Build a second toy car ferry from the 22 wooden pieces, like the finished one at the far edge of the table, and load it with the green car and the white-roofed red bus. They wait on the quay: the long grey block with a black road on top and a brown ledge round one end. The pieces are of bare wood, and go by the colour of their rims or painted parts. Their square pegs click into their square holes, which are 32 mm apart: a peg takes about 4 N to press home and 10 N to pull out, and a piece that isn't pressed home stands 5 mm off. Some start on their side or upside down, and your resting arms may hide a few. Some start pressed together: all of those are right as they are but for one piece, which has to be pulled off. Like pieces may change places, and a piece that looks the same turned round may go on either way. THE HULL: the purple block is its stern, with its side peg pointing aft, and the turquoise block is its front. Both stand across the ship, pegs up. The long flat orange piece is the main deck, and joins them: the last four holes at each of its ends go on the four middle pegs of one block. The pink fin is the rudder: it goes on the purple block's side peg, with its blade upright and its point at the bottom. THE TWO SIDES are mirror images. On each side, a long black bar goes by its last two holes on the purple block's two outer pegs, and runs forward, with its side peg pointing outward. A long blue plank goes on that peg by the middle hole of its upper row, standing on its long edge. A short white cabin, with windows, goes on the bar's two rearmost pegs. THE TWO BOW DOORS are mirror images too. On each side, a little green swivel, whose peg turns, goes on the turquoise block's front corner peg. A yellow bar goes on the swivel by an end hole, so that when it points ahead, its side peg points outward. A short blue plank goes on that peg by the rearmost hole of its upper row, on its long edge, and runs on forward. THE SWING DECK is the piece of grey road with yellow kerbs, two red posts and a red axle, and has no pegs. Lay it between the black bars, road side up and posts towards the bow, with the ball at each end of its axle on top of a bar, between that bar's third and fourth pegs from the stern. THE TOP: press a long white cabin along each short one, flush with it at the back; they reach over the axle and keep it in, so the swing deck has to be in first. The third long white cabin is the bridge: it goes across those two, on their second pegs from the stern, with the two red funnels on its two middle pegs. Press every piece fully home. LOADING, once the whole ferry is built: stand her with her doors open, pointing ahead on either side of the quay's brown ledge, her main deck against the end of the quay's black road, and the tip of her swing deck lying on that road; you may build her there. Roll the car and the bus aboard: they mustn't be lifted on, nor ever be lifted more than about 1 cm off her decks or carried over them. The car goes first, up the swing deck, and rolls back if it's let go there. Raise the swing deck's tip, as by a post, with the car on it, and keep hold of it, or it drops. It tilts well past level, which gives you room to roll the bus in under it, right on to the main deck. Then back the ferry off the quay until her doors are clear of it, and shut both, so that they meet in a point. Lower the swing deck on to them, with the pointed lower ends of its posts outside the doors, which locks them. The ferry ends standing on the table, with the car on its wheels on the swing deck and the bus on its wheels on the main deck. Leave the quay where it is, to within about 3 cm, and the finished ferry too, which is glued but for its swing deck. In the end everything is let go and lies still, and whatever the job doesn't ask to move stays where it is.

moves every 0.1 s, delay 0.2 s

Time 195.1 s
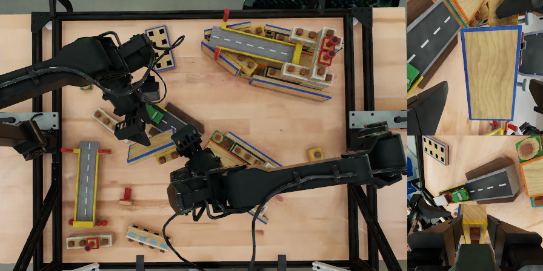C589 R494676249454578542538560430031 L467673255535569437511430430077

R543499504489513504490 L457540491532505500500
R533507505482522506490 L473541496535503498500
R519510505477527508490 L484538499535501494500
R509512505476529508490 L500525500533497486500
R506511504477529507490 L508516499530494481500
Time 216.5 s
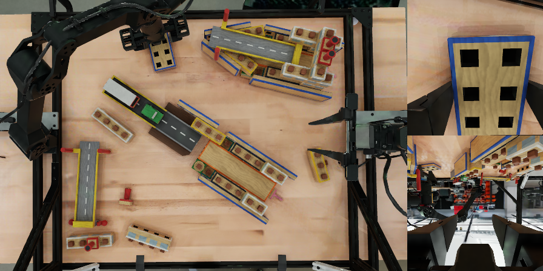C589 R562657253408538500497493400046 L472708323499600500597501524063

R467459520470515487500 L532454502503499482490
R462464524470516487500 L535452500503500480490
R459473532470518488500 L536451498502500479490
R458479535471517489500 L536450496502501478490
R459487540472517491500 L535450493502502476490
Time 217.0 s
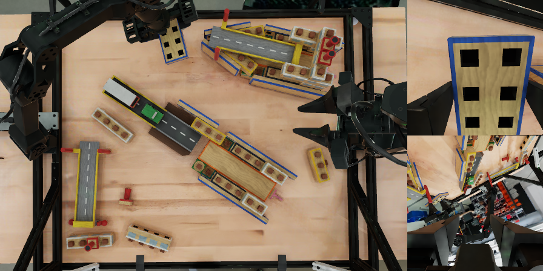C589 R545640264421561499464453419045 L486686323526596504593474525063

R460493543473517491500 L535451491502503475490
R464501546473518492500 L533453490502504475490
R467504549474518493500 L531454487502505475490
R472509548475517494500 L523463488502505480490
R476513549477516494500 L516473490501504485490
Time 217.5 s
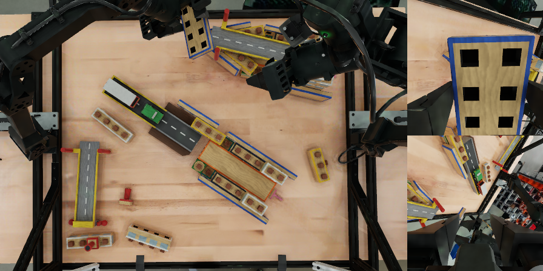C589 R525638286431572492435433464045 L504663319564577505575437519064

R484513538482512496500 L507487496501502493490
R490510528487509498500 L502495499
R495506513494504499500
R498502505 L500498500
R499500500
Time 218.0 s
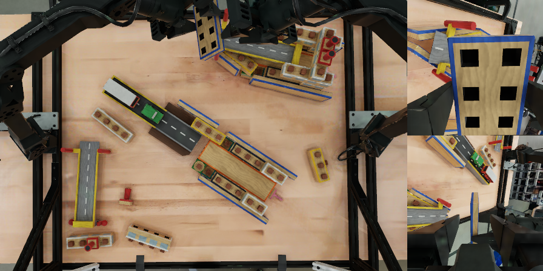C589 R517644303434573485426433497045 L508657317573568504567428516064

hold
hold
hold
R495507500
R489514498500499501500
R485518498
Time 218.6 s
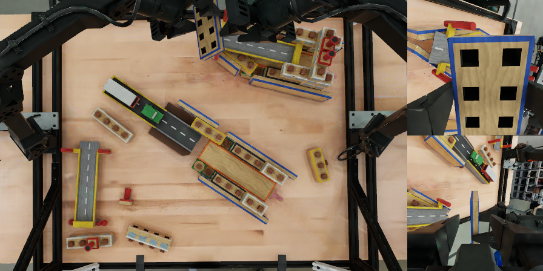C589 R517644302434573485426433496045 L508656317573568504567427516064

R484517498
R486514498
R488512498
R493507499
R498503500
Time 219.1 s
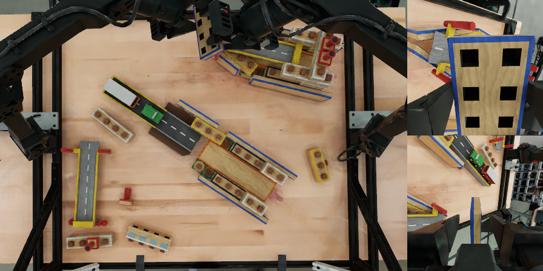C589 R510652301433573484427432496045 L508656317573568504567427516064

R500500500500500500460
R500500501500500500460
R500500501500500500469
R500499501500500500486
R500500500500500500486
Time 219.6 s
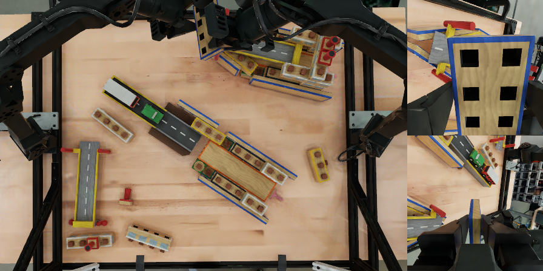C589 R509653301433573484427432495016 L508656317573568504567427516064

R500500500500500500486
hold
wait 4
L501500500500500500517
L501499500500500500517
L500499500500500500515
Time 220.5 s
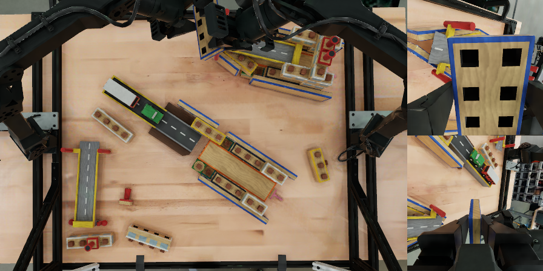C589 R509653301434573484427432496016 L508656317573568504567427516064

hold
hold
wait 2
L490492500
L480483500
L475477488503504500500
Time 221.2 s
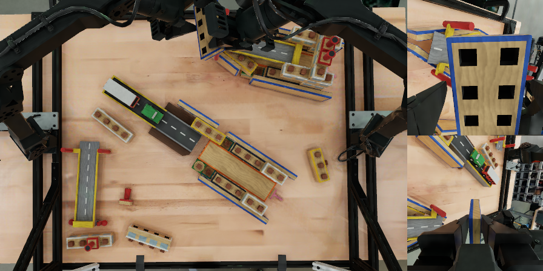C589 R509653301434573484426432496016 L507656317573568504567427516079

L475474477507507500500
L480479462513512500500
L482484455516514501500
L481488451517516501500
L478489452517516500500
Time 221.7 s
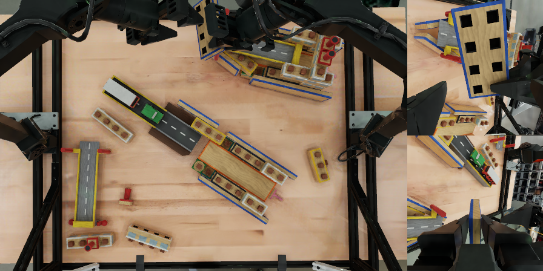C589 R509653301434573484426432496016 L496644303573568504568427495079

L475493455518516500500
L473495455519516499500
R498512496504496496490 L470499457519517499500
R495523490507491491490 L468501458519517499500
R493539482513483485490 L465505461520518499500
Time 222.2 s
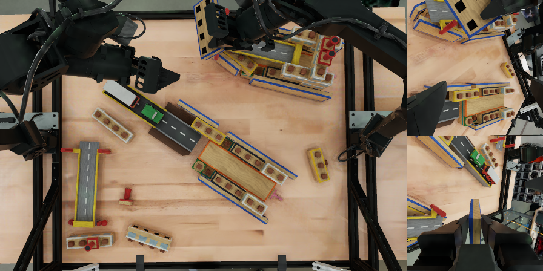C589 R509654300435574484426433494016 L484641280574567503561435454079

R494548478516478480490 L463508463521518498500
R497551474517474479490 L462513467521518498500
R501548474517473479490 L461516468521519498500
R504543475516471480490 L461521473523519498500
R506541476514470479490 L461524474523520497500
